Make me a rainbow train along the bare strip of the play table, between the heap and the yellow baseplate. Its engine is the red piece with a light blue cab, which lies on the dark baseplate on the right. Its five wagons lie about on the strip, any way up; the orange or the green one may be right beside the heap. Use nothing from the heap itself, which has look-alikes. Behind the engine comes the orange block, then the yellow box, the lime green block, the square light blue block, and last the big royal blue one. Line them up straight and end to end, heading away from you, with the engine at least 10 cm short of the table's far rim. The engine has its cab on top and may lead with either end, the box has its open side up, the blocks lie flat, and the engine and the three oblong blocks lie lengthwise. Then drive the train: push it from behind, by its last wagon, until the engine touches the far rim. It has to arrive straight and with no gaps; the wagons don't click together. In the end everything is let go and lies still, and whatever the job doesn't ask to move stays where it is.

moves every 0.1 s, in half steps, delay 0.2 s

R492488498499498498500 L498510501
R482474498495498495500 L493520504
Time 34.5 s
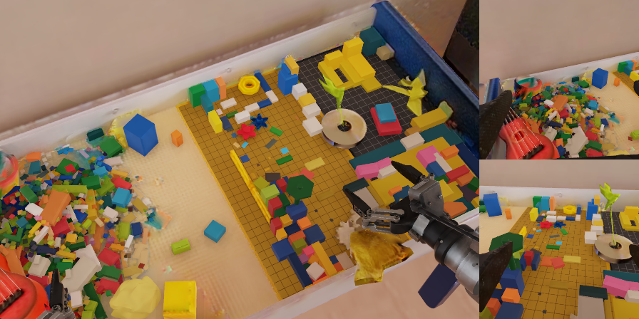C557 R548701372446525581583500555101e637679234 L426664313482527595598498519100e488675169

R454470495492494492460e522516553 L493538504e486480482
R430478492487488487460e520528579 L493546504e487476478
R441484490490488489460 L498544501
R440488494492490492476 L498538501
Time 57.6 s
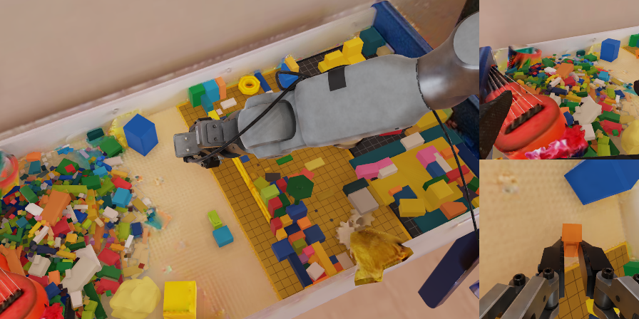C557 R468732405451576542479443579016e576618360 L422697316482527595598498519100e486674169

R505496487518472477490e481476495
R506498485516472477490e482480496
R503496486515474479490
R503496486517472479490
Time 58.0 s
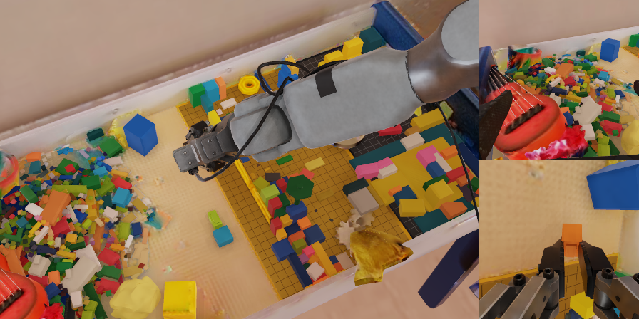C557 R469731402456579542451440563016e570611358 L422697316482527595598498519100e486674169

R505498487518472477490
R506500485518472477490
R504498484518472477490e485490494
R508500485516472477490e493496496
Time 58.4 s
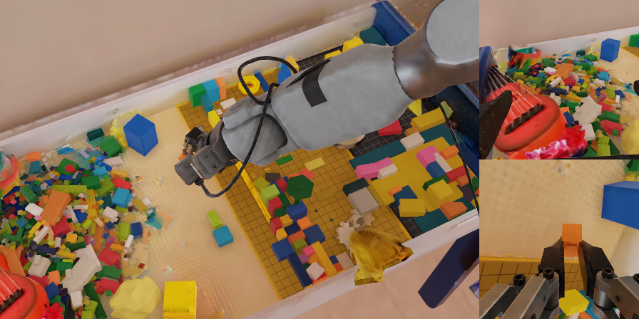C557 R470731400460580544433441546016e566607357 L422697316482527595598498519100e486674169

R502500484515474481490
R502498484515472479490
R504500482516472477490
R505500487518472477490e491498496
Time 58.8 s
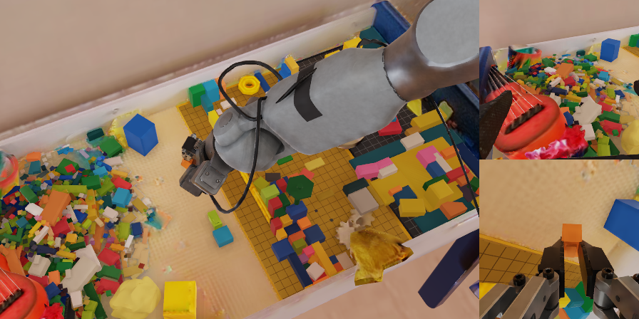C557 R471731397464581546417450523016e562605355 L422697316482527595598498519100e486674169

R508502485518472477490e498508500
R505504481513476480490
R501504480515474479490
R504502484518472477490e487500493
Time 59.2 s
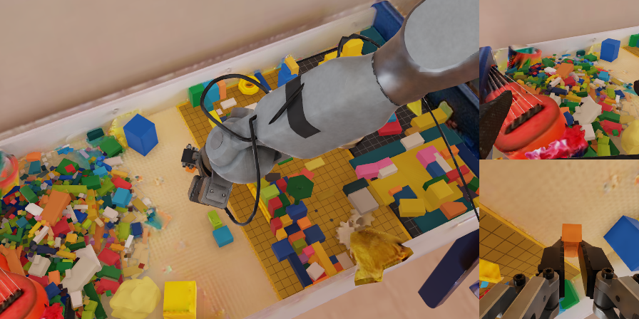C557 R472732395468581550407463500016e558603353 L422697316482527595598498519100e486674169

R508504485516472477490e501512502
R505508481513474478490
R503508478513472478490
R501510478515472479490
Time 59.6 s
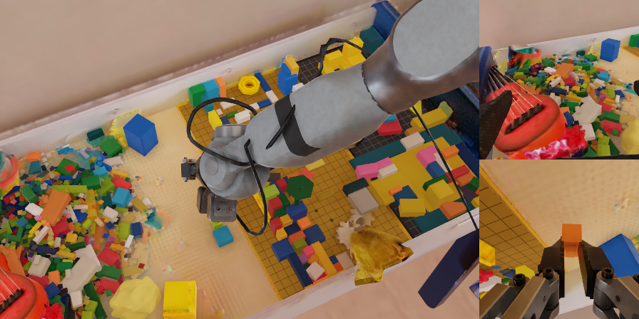C557 R474732394471579554405481477016e555604352 L422697316482527595598498519100e486674169

R502508484507484487490e514526510
R500512484502490492490e514526510
R502512490506490493490
R501514488506488491490
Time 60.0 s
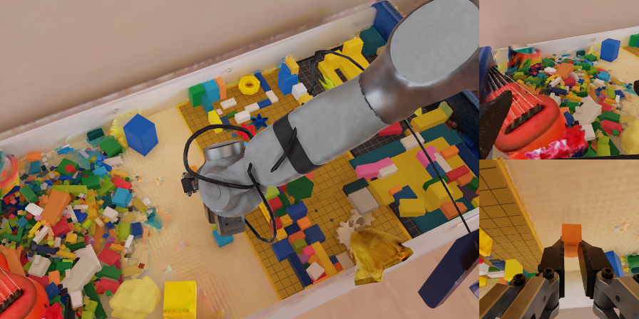C557 R474733392472578556408494462016e555607352 L422697316482527595598498519100e486674169

R502512490506490491490e507524506
R503506495503494495490e516524510
R502506492
R497500495
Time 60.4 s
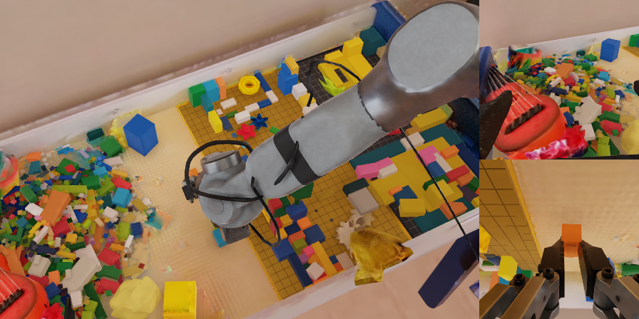C557 R475735390472576558410501456015e556610353 L422697316482527595598498519100e486674169

hold
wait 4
R500502500493502496490
R500504500486502490490
R498504508489504493490e519528509
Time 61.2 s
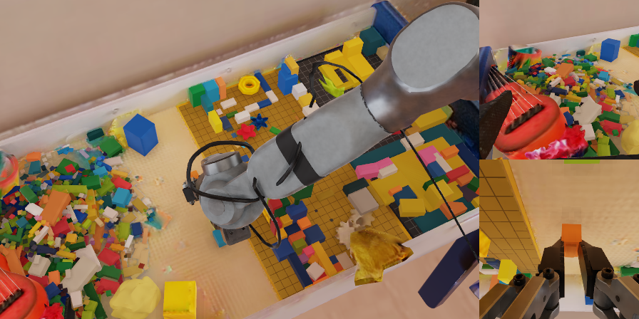C557 R475737389474580554410501456015e558613354 L422697316482527595598498519100e486674169

R495506511495504497490e522540509
R498512500494502499490
R498506501
R499500504500502500516e513520505
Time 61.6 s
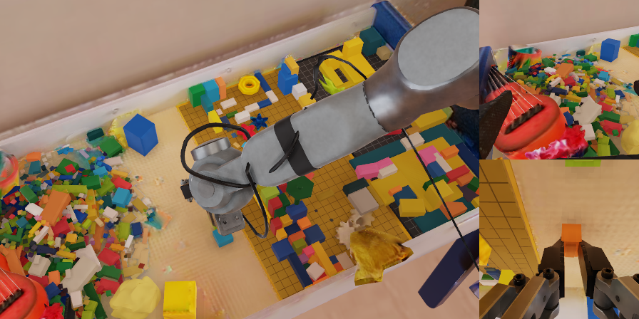C557 R474738389477583551410502456015e560617355 L422697316482527595598498519100e486674169

R501500504500502500516e513518505
R498502500500502502514
R498500501500500500505
hold
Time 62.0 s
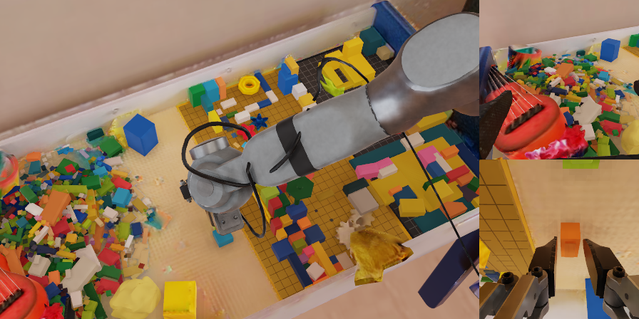C557 R474738390478583551410502457030e561619355 L422697316482527595598498519100e486674169

hold
hold
hold
R499484498
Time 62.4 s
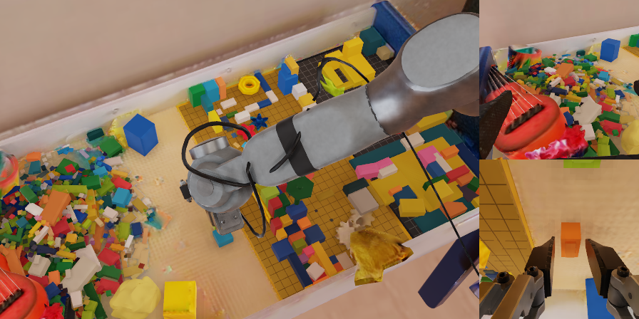C557 R474738390478583551410502457031e562618356 L422697316482527595598498519100e486674169

R499468496500498502500
R497458470500484500540e538486515
R498458448500472498540e547486517
R493470424496466499533
R494474422496462499515
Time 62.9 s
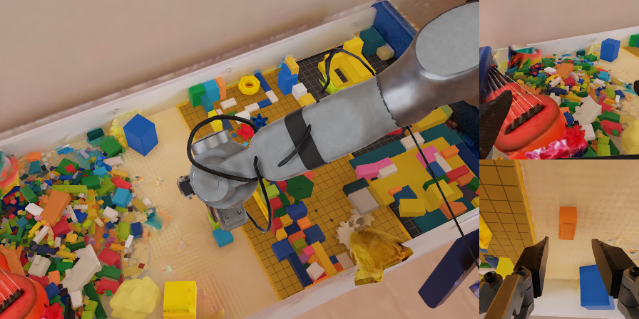C557 R474731385473583549415503448062e566615357 L422697316482527595598498519100e486674169

R498484456498478500505
R504488458499478498500e531506509
R499486442499468498500e537508511
R498486423496464499500
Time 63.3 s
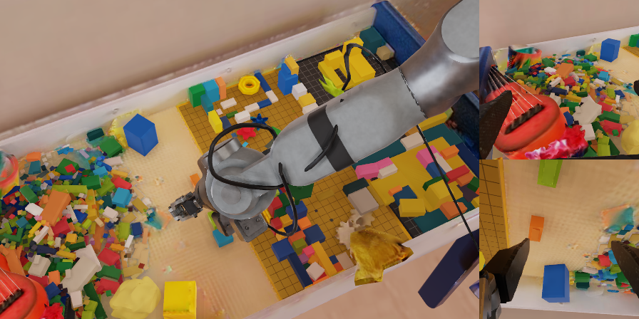C557 R473726373463584540430503429075e572611359 L422697316482527595598498519100e486674169

R494486421496462499500
R499486428499464498500
R502490431499464498500e521500505
R501492428499462498500e523508506
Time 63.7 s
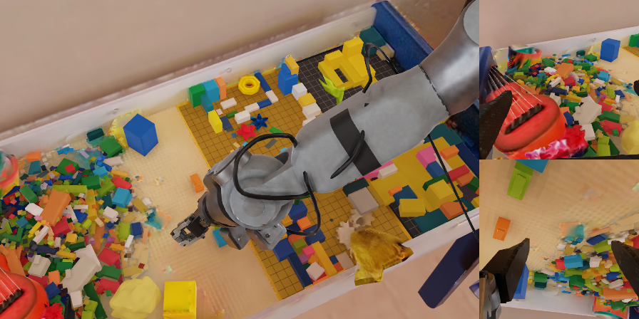C557 R471723357455585527451502413075e576610360 L422697316482527595598498519100e486674169

R499492428496464499500
R495492425496464499500
R499496436499466498500
R503500460500480498500e506510501
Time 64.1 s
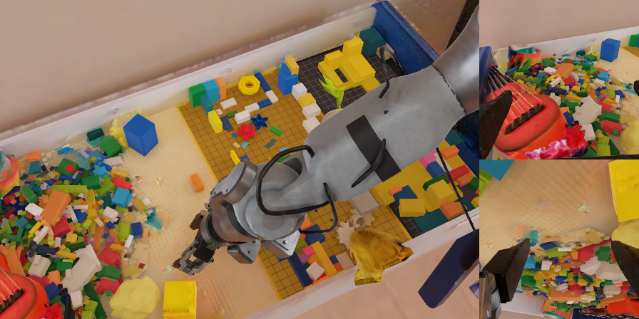C557 R470722343450586513476501403075e578610360 L422697316482527595598498519100e486674169

R502502466500482498500e508518502
R499504461498480500500
R497504462498482500500
R500504467498486500500
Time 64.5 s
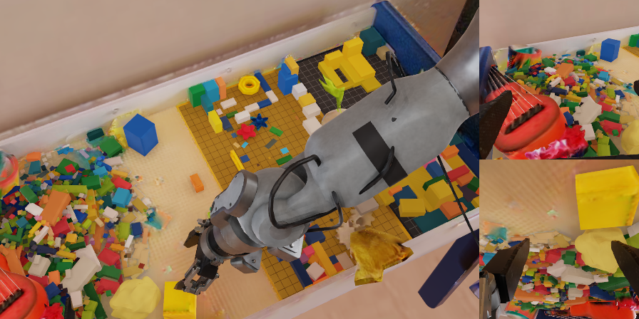C557 R470722336450586506489501401075e579610360 L422697316482527595598498519100e486674169

R502504482500492500500
R503508488500494498500
R503510486500492498500
R500510490500494500500e502512500
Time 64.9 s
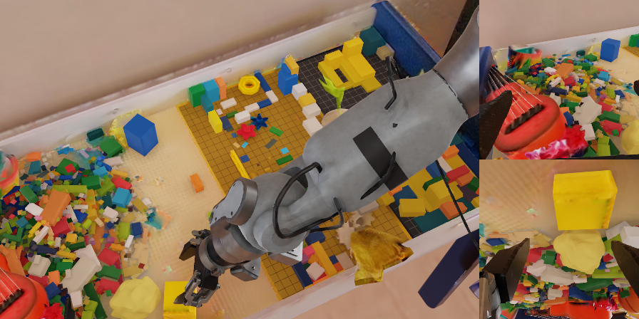C557 R470723331450586502496500400075e578611360 L422697316482527595598498519100e486674169

R502512492500494500500e502514500
R500512490
R500510492500494500500
R501508494
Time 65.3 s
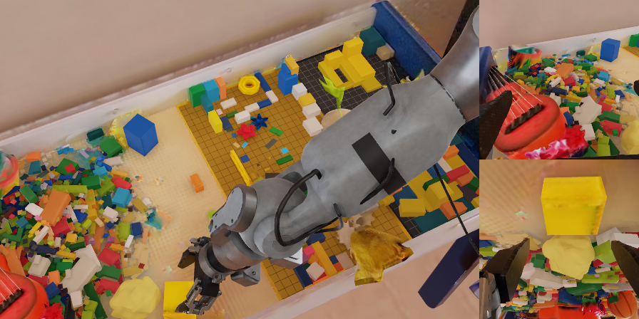C557 R470725329450586500500500400075e577612360 L422697316482527595598498519100e486674169

R504506501
R502504500
hold
hold
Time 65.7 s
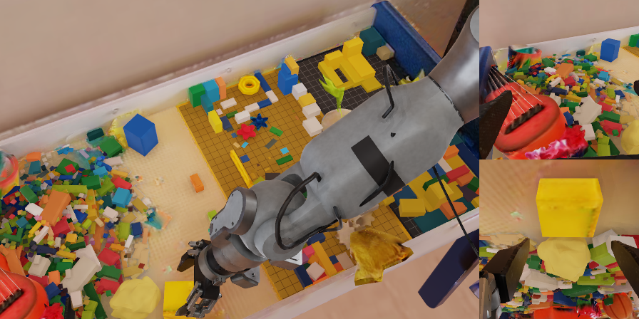C557 R470725328450586498503500400075e577613360 L422697316482527595598498519100e486674169

hold
R501524502
R501546502
R506554501
R502548500
R502530500e504534499
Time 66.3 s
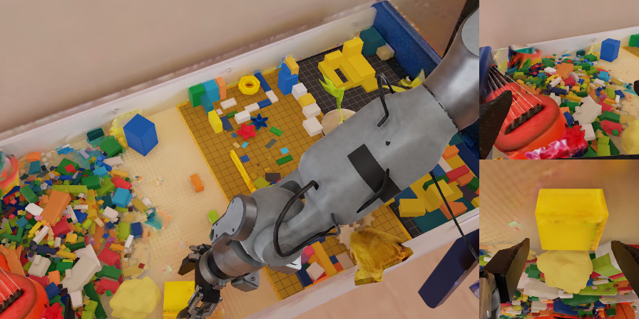C557 R470732328450586499503500400075e576617360 L422697316482527595598498519100e486674169

R502514500e508528500
R498502501500502500460
R496498501500502500460
R498496500500500500460
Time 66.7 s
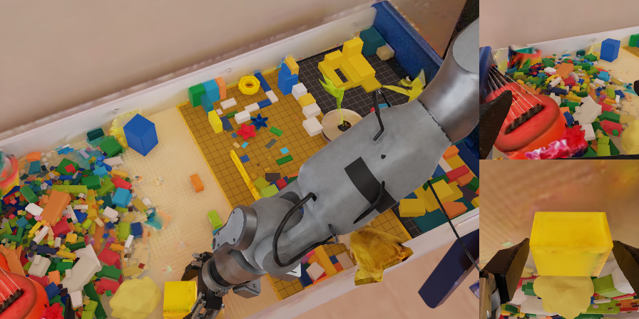C557 R470737328450587499503500400061e576621360 L422697316482527595598498519100e486674169

R498496500500500500460
R498498500500500500460
R498498500500500500460
R498476501
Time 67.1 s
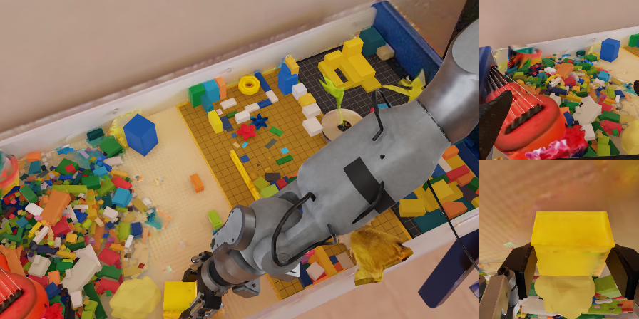C557 R470737328450587499503500400058e576621360 L422697316482527595598498519100e486674169

R498456501
R496424501
R498408500500502502490
R495426503492514506490
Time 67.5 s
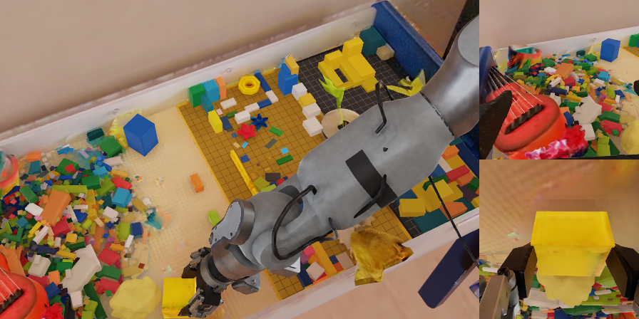C557 R471730329451587499502500400058e578618360 L422697316482527595598498519100e486674169

R497456505484526508490
R503480507480532506490
R501486506480532506490
R501490504480532508490
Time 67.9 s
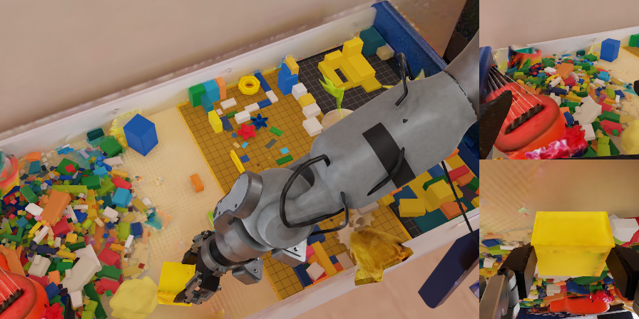C557 R471719330448585499486490402058e584615361 L422697316482527595598498519100e486674169

R503492507480532508490
R503494505480532508490
R501494506480530508490
R503496505478530505490
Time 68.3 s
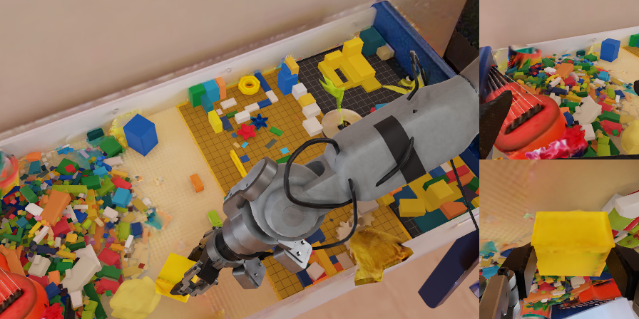C557 R471718332443582500464475410058e590620362 L422697316482527595598498519100e486674169

R503496507478532505490
R501496506478530507490
R503498507478530507490
R502498509478530507490e535538492
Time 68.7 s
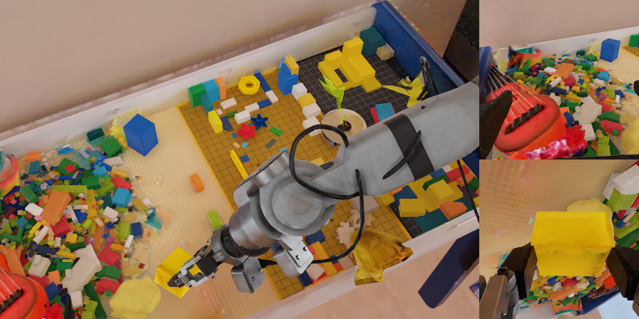C557 R471718334440580500446460426058e596626361 L422697316482527595598498519100e486674169

R503498507478530507490e535540492
R503498507475530509490
R503498507475530509490
R502498509476530507490
